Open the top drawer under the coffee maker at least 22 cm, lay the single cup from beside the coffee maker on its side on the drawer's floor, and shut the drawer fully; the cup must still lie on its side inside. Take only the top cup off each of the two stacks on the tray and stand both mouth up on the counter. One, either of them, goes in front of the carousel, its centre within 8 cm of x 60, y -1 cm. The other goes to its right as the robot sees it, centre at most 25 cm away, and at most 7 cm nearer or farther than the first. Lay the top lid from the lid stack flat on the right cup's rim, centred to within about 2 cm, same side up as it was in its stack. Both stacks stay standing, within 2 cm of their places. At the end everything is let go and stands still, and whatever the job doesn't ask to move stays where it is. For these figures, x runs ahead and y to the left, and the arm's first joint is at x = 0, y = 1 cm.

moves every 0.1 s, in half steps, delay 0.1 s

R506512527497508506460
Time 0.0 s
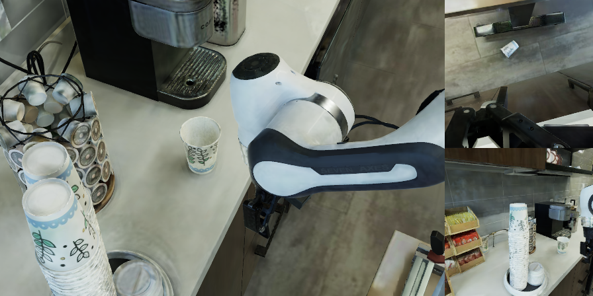C550 R527714387517598488436502423088e611611332

R509522555495516512460
R513532579492524517460
R512530567491520515465
R512534567490520517474
R510536569490522519484
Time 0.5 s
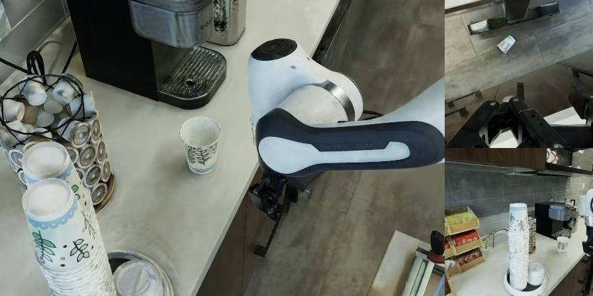C550 R529717396511598485430497429054e610611334

R509538579490524521494
R508530563492520517500
R508532567490520517500
R505530573492522519500
R506532587490524521500
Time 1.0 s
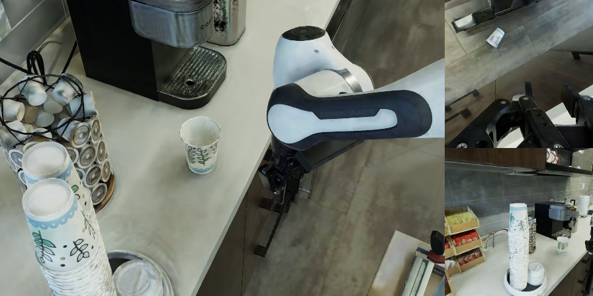C550 R532723408497598479421485441038e606610340

R505526573492520517500
R505528579492520517500
R503530583492522517500
R506532593492524519500
R505526577495518516500
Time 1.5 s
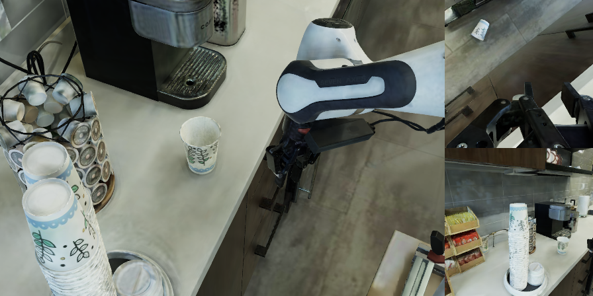C550 R534728421483595475416473454038e601610347

R509528581495520516500
R508532585495522516500
R509534595494526518500
R517540604496528520500
R520544608498530518500
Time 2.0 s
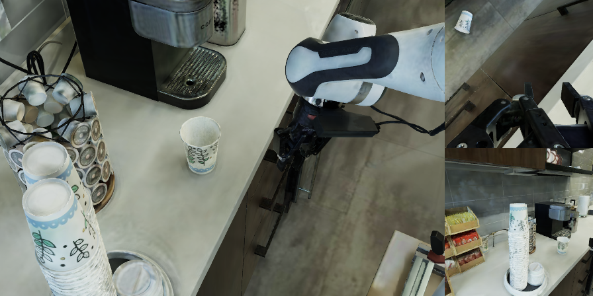C550 R536734434469591474413462468038e593611356

R521544604498530518500
R521546602501530516500
R521546602501532516500
R521544596503530516500
R525546597505530516500
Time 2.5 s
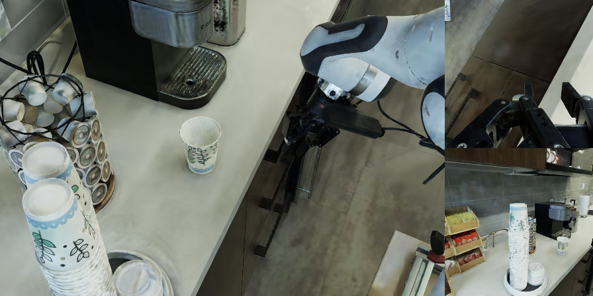C550 R540741450454586480414451486038e585615367

R529548597505532514500
R528544591507530513500
R532546591507532513500
R532548591509534513500
R531544583509532511500
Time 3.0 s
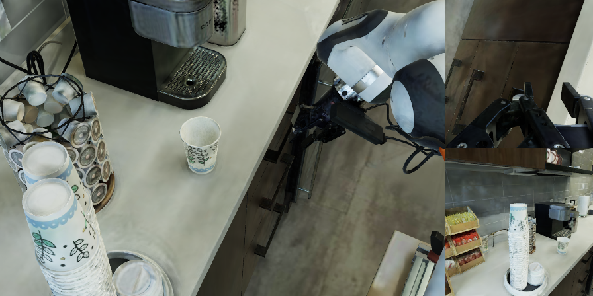C550 R545749464443582492418443503038e580620377

R533546583511534511500
R532548585511536511500
R529544579511532511500
R529548581511532511500
R526554585511534511500
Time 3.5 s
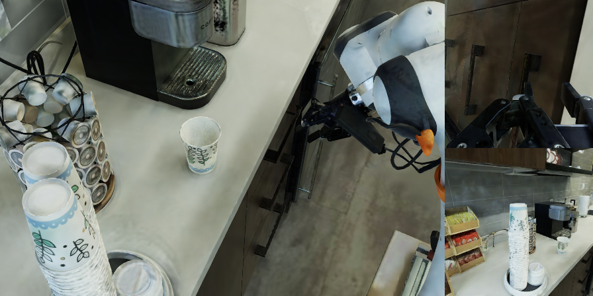C550 R551757477436577509425436517038e577626386

R519546574509528509500
R508556571507526507500
R495562572508524505500
R478568568508518505500
R467570557506512503500
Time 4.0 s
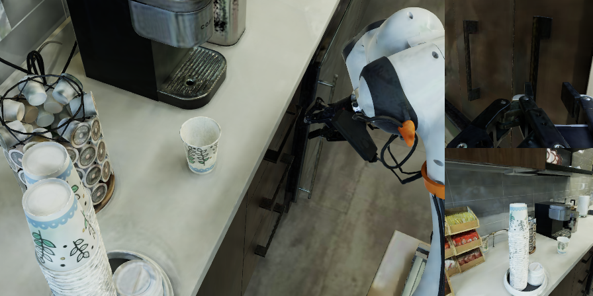C550 R553766489435572524433430527038e575633394

R463566549504508500500
R468554541504504498500
R473542536
R479532532
R483524529
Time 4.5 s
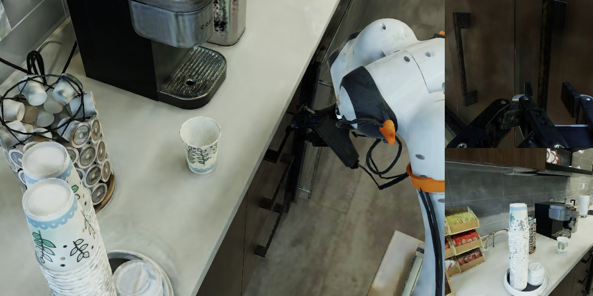C550 R546776494435571526435430529038e571642401

R486520525
R488518521
R488516519
R488516517
R490516517
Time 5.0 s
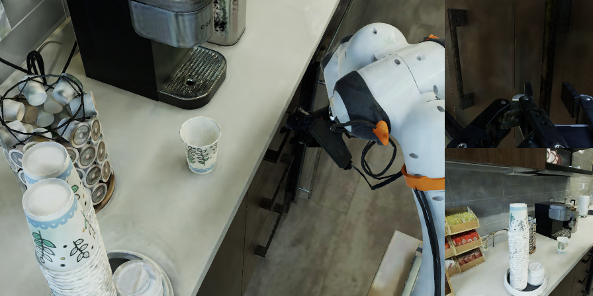C550 R543780496435571526435430528038e569645403

R495512516
R497508514
R499504512
R501502512
R501500508
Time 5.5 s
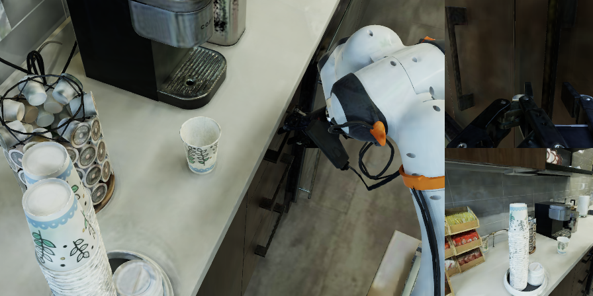C550 R542781497435571527435430528038e569647404

R501500506
R502500504
hold
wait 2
R502502502500502500462
R502502502500502500462
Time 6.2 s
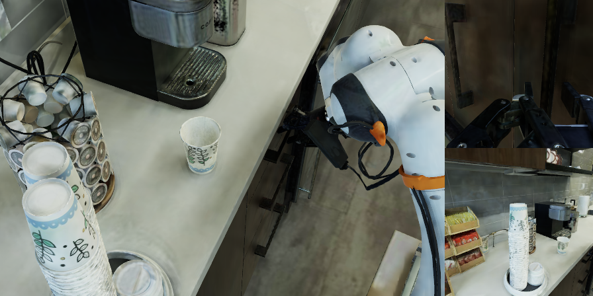C550 R542781498436571528435430528036e568647404

R502500500500500500465
R500500500500500500476
R500498500500500500485
R500494500500500500485
R500494500500500500485
R500494500
R500494500
R500494500
R500494500
R525494488
R550494478
R578494465
R603494453
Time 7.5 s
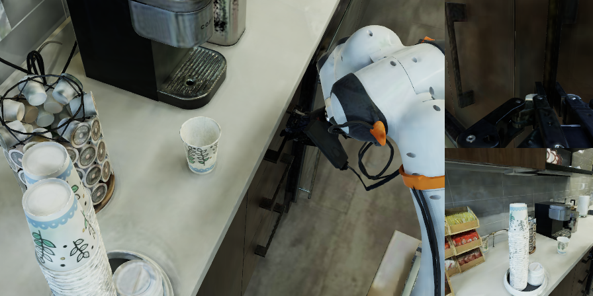C550 R543782498436571528435430528015e569646404

R621494447
R632496442
R636496440
R634496440
R605496453
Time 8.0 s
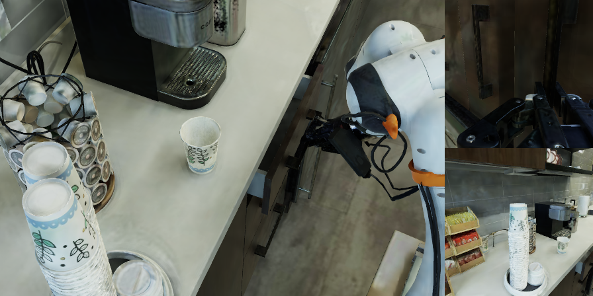C550 R557782491435570529436429528015e575643404

R603496453
R603496453
R611494450
R592494458
R600494455
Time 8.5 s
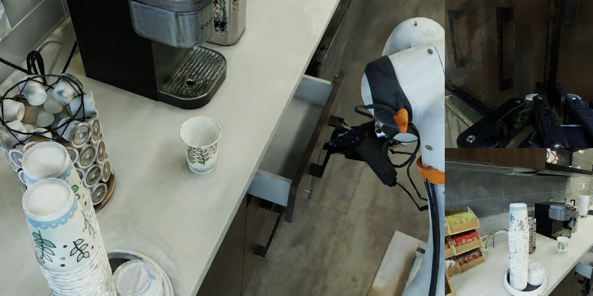C550 R570782486435570529436429528015e580641404

R605494453
R613494448
R594494456
R600494455
R603494453
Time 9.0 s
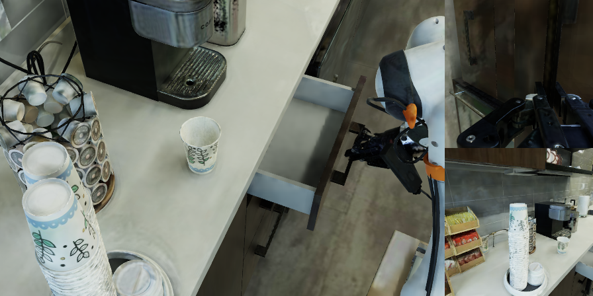C550 R585782479435570529436429528015e586639404

R607494451
R609494452
R609494452
R590494458
R573494467
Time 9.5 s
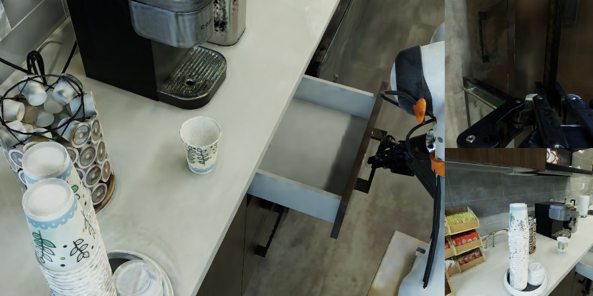C550 R599782473435570529435429528015e592639404

R548494476498500498524
R530494485498498500524
R519494490498498500523
R509494489498498500514
R505496488496496502505
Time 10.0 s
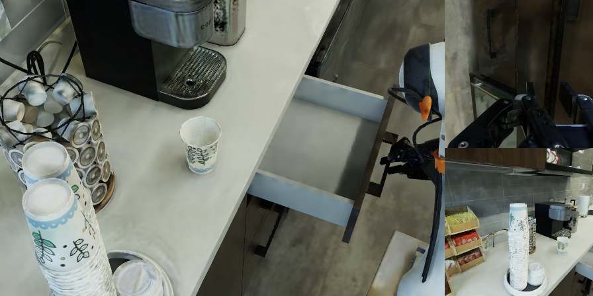C550 R606781471436571530435429528036e595639404

R503496488
R503496488
R503496488
R503494488
R501494490
R499494492
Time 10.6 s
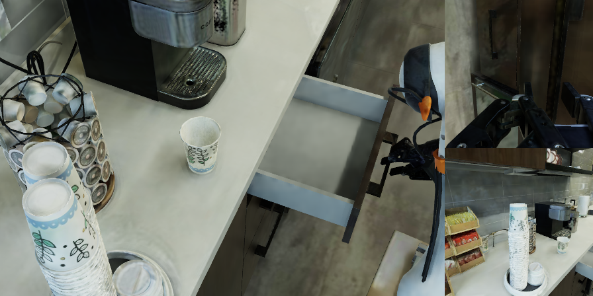C550 R607782471436571529434430528038e595639404

R495494493
R511472485
R530452477
R525428464491500507540
R512408457487502511540
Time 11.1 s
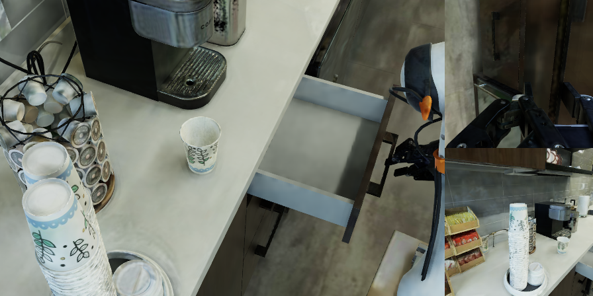C550 R610780469436572527433431528040e595638403

R469394443478502518540
R432388430470500523536
R399384417463500527527
R382384411459500528518
R406412429470500521508
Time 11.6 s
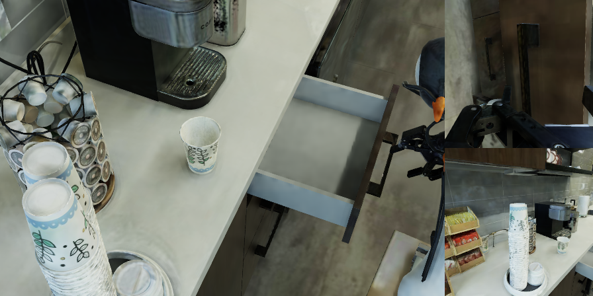C550 R606766461430569515439430537084e597630395

R406412427468500521500
R405408421464500523500
R391402418457502526500
R381398421455502526500
R381408435458502522500
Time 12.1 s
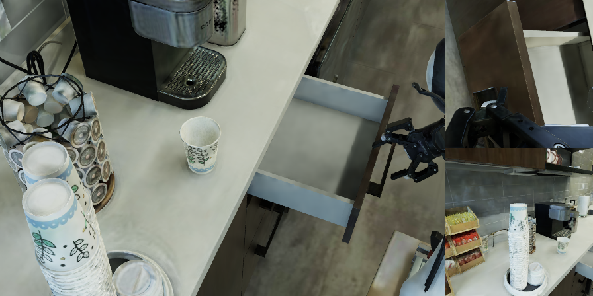C550 R589752450421561500447432551087e596622385

R386420447460502518500
R396432456465502515500
R397442466465504513500
R398448473465504513500
R395450480465504511500
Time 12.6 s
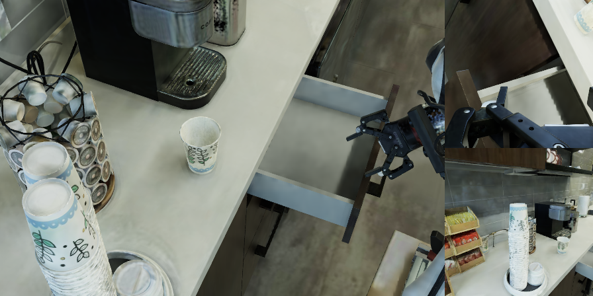C550 R571741444416553488453441566087e594618378

R392454490467506511500
R390456500467508511500
R389458508465508511500
R417466507473508508500
R419472509473508508500
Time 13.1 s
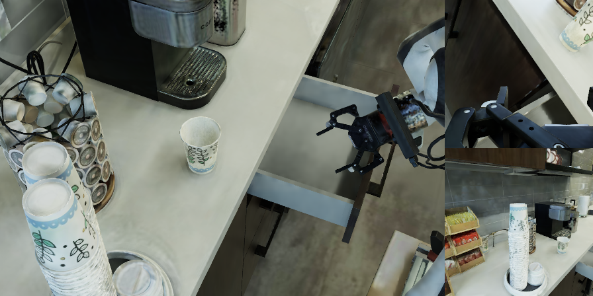C550 R555736443413546481457451576087e592618377

R415476510469508507500
R402476513465508509500
R421482511471506505500
R419488513471506505500
R414488514469508505500
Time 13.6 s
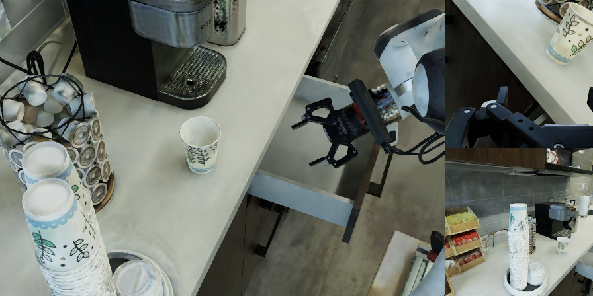C550 R541732445412541478461461584087e588619378

R402488517465508507500
R421490513471506505500
R418492515469506505500
R414492516467508505500
R408490518465508505500
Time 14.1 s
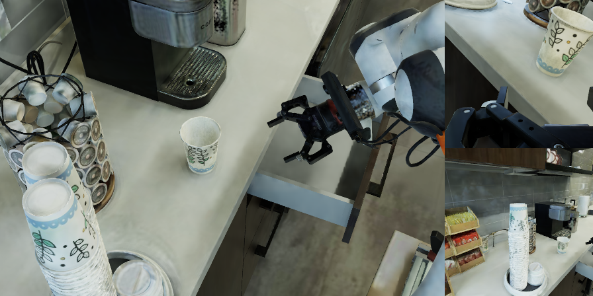C550 R526732448410536475465475590087e583621382

R423492513470506503500
R429492512472506503500
R437492510476506504500
R443490511478506504500
R449490509480504504500
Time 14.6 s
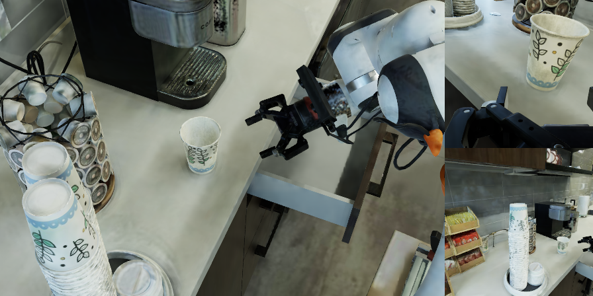C550 R514731450409532473468488594087e578624385

R455492508482504504500
R461492505482504504500
R464492503484504505500
R466490503486504505500
R468490503486504505500
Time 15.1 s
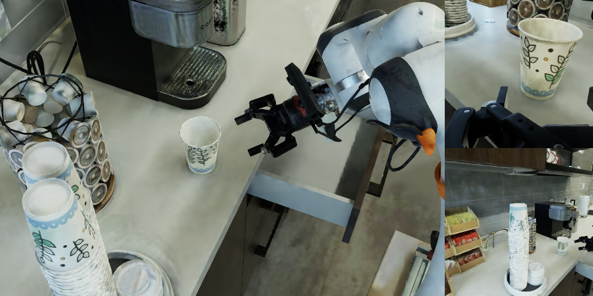C550 R508731452408529473470494595087e576626387

R468490503486504503500
R474490502488502503500
R478490500490502503500
R482490498492502503500
R484490497492502503500
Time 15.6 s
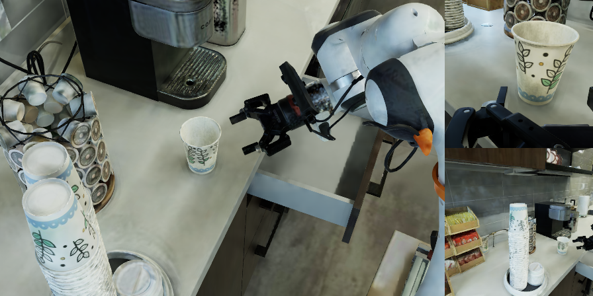C550 R505731453408528473471497596087e575627387

R486490497492502503500
R486490497492502503500
R486490497492502503500
R486490497492502503500
R486490497494502503500
R486490497494502503500
R486490497494502503500
R486490497494502503500
R486490497494502503500
R488492497494500503500
R492496497
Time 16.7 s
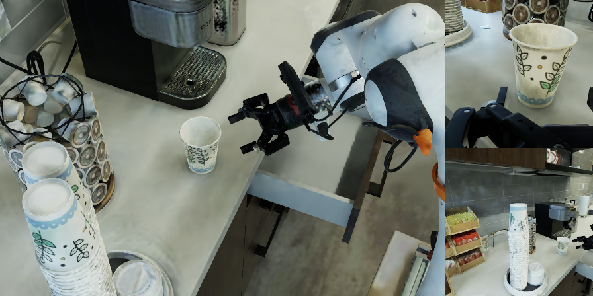C550 R504730452408527473471499596087e575627387

R496498500
hold
hold
hold
hold
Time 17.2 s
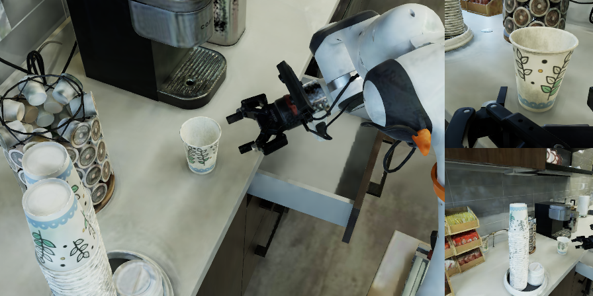C550 R503730452408526472471500596087e575627387

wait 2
R476508494
R453516490
R433522484
R429528482
R441528487
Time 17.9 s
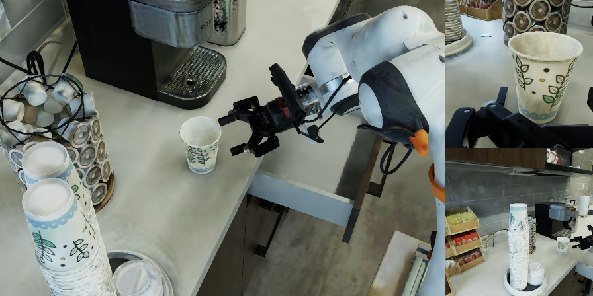C550 R499730451407524472471501596087e573628388

R453526492505502494500
R464522497505504494500
R472518499505504494500
R476518500505504494500
R480516500505502494500
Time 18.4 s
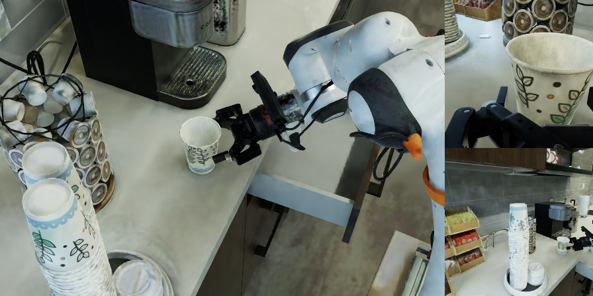C550 R489733448407524471470501596087e569630388

R482516500505502494500
R482516500505502494500
R480516500505502494500
R482516500505502494500
R486516501505502494500
